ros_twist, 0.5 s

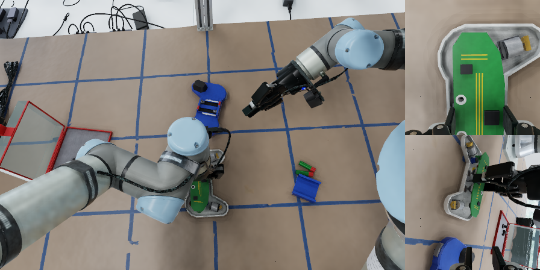R 546 -115 144, -37 78 -50, -21 45 87, 25. L 389 35 43, 0 0 -100, 1 -100 0, 53. Camera 171 -12 823, 42 4 -91, -3 -100 -6

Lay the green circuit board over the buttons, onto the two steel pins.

right_twist: {linear: {x: 0.000, y: 0.000, z: 0.000}, angular: {x: 0.00, y: 0.00, z: 0.00}}
right_gripper: {position: 0.025}
left_twist: {linear: {x: 0.001, y: 0.000, z: -0.008}, angular: {x: 0.00, y: 0.00, z: 0.00}}
left_gripper: {position: 0.013}
